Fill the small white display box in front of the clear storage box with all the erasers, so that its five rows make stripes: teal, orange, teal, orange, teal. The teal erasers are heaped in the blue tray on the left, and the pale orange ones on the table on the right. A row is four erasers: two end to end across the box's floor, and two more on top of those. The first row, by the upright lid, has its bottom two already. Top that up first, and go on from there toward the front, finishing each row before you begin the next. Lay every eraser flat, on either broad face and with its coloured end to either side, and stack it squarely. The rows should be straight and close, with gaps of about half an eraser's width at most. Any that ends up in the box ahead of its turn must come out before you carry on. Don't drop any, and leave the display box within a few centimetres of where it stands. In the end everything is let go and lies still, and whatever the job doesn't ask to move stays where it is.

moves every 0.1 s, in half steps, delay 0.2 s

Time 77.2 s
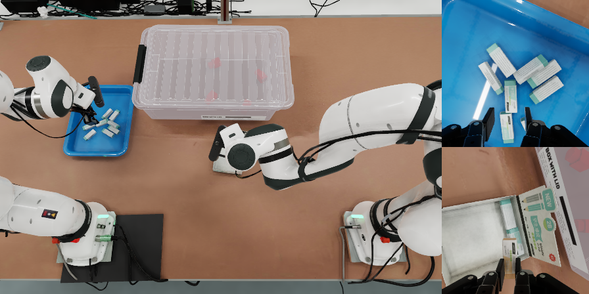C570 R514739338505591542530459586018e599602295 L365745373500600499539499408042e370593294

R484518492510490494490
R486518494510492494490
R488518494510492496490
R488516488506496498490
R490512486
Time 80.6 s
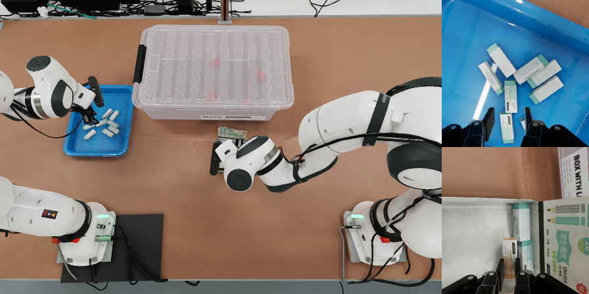C570 R513753340503584554513446583018e589609299 L365745373500600499539499408042e370593294

R512504504498500494490
R514502504
R514500502496502496490
R512500502
R512500500
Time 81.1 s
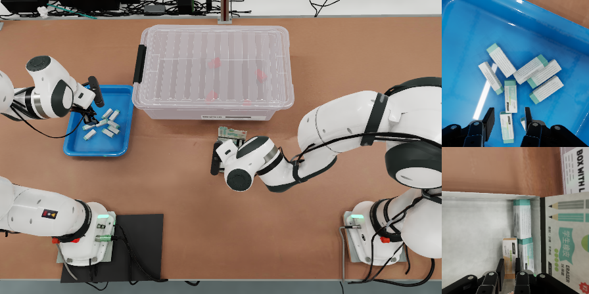C570 R514754340505584554512446583018e589610300 L365745373500600499539499408042e370593294

R510500500
R510500498
R510500496
R508500496
R504498498
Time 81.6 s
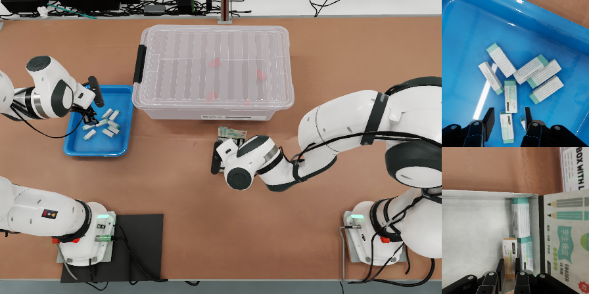C570 R514754341505585553513447584018e589610300 L365745373500600499539499408042e370593294

R504498498
hold
hold
hold
hold
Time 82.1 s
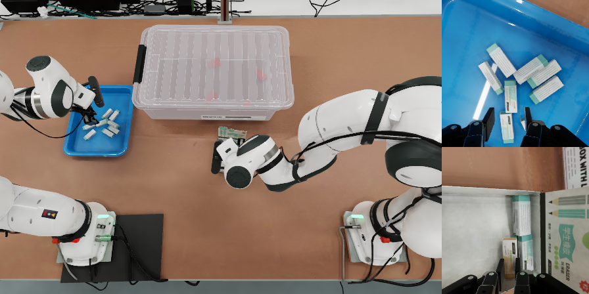C570 R515755341507585552512448584018e589610300 L365745373500600499539499408042e370593294

hold
hold
hold
hold
R500498496
R500498494
R500496494
R500496496
R500496498
R500496498
R500496498
R500496498
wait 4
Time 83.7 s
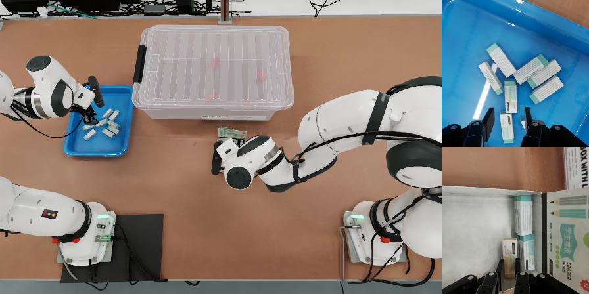C570 R515754340506585552512448584018e589610300 L365745373500600499539499408042e370593294

hold
hold
R500502500500500500514
hold
hold
R500500500500500500495
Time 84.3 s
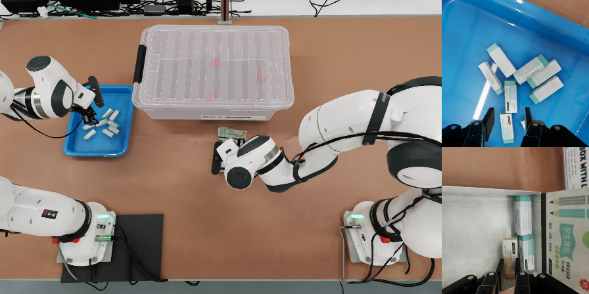C570 R515754340506585552512448584022e590609300 L365745373500600499539499408042e370593294

R498490496500502500490
R498480490500502500491
R496444482
R498414478
R530414476498502502500
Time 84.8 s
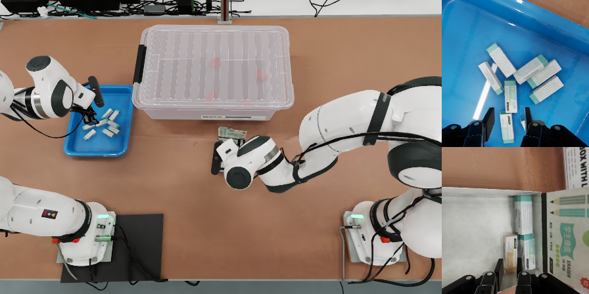C570 R515753339506586551513449585021e591608299 L365745373500600499539499408042e370593294

R564428478494506504500
R594450478490510506500
R606472480486512508500
R608482480484514510500
R606488478482514510500
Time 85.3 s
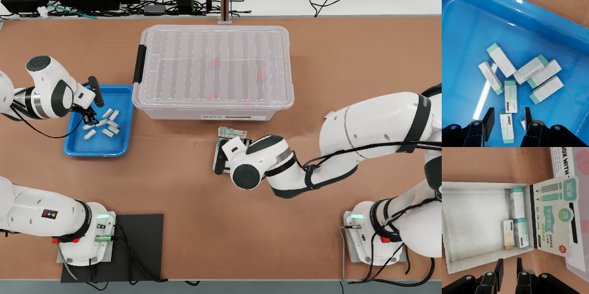C570 R521742334506588547519453586021e600600292 L365745373500600499539499408042e370593294

R580488482486510508500
R578486490486510508500
R580486496486512510500
R588488500484514510500
R574488504490510508500
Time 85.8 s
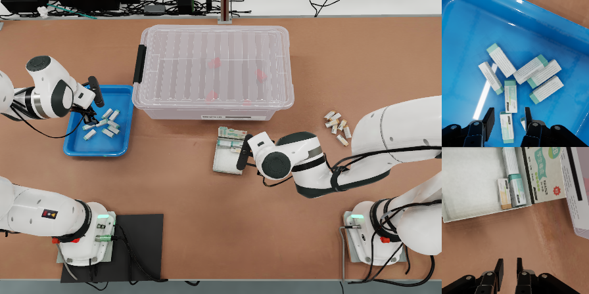C570 R538741330506593536530464588021e611594286 L365745373500600499539499408042e370593294

R578486512490510508520
R580486514488512510520
R586486518486514510519
R572486520490510510506
R572484526490512508500
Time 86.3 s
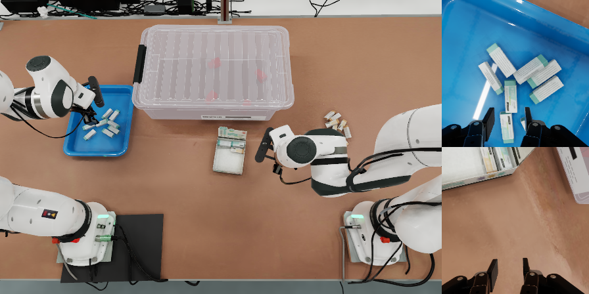C570 R554741330505597526540475588039e620591280 L365745373500600499539499408042e370593294

R574486528488512508500
R580486534486514510500
R564488530488510508500
R562488534488510508500
R560490536488512508500
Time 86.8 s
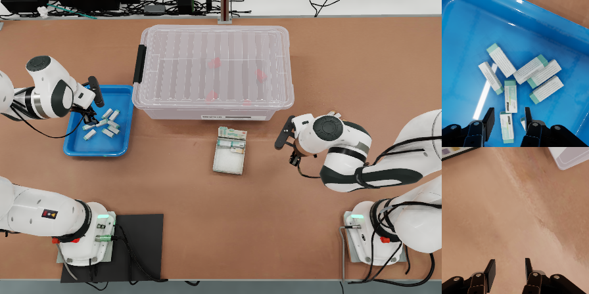C570 R569741335503599515550485585042e627590276 L365745373500600499539499408042e370593294

R566490544484514508500
R556490538488510506500
R558490540488510504500
R560488540488512502500
R568488546486514502500
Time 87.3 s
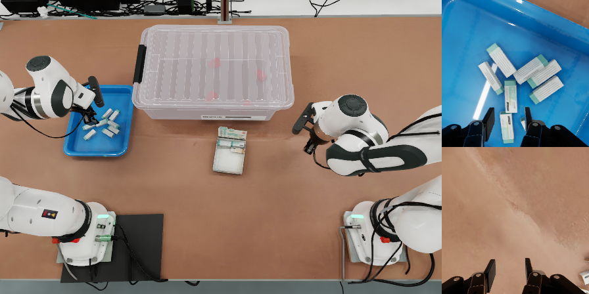C570 R583741342499600507559495581042e632589277 L365745373500600499539499408042e370593294

R558486546488512502500
R562486550492512502500
R568488550496514500500
R578490550496516500500
R586492548498520500500
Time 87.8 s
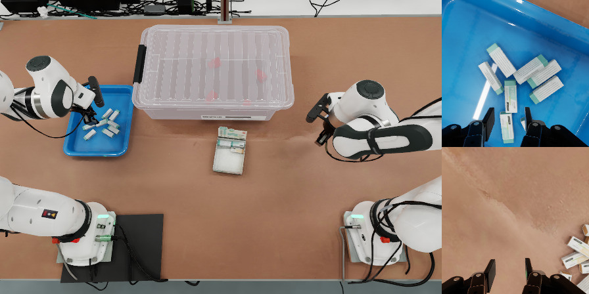C570 R595740348497600501567501574042e635589278 L365745373500600499539499408042e370593294

R592492548498522500500
R574492540498518500500
R574494538498518500500
R574494536498520498500
R576498534498524498500
